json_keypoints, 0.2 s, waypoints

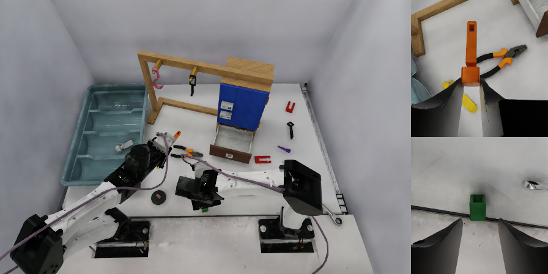R 90 -4 65, 31 6 -95, 20 -98 1, 48. L 276 145 154, 83 -44 -35, -53 -81 -24, 23. Camera -167 10 942, 53 -2 -85, -2 -100 1
{"right": {"points": [52.7, -10.6, 178.5, 83.2, 29.4, 64.3, 97.0, -37.0, 64.9]}, "left": {"points": [176.9, 196.8, 196.1, 265.0, 127.1, 148.7, 287.6, 162.0, 158.9]}}

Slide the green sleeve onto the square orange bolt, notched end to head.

{"right": {"points": [56.5, -8.5, 169.4, 88.0, 33.1, 56.2, 100.7, -33.5, 55.6]}, "left": {"points": [177.7, 196.6, 196.7, 271.9, 135.4, 153.4, 282.5, 151.7, 158.2]}}
